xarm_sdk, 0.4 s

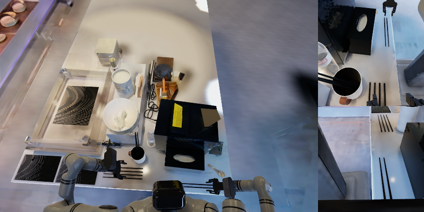R 120 -272 76, 6 62 -78, 100 -10 0, 39. L 216 236 221, 0 -50 -87, -100 1 0, 65. Camera 55 35 1245, 49 -1 -87, -4 -100 0
right.set_servo_cartesian([120.0, -272.4, 75.9, 179.8, -38.4, 84.6])
right.set_gripper_position(501)
left.set_servo_cartesian([216.3, 236.3, 220.5, 180.0, -30.0, -90.3])
left.set_gripper_position(838)

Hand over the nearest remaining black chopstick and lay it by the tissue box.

right.set_servo_cartesian([118.2, -287.4, 115.6, 180.0, -38.1, 84.7])
right.set_gripper_position(850)
left.set_servo_cartesian([216.1, 236.3, 220.5, 180.0, -30.0, -90.4])
left.set_gripper_position(847)
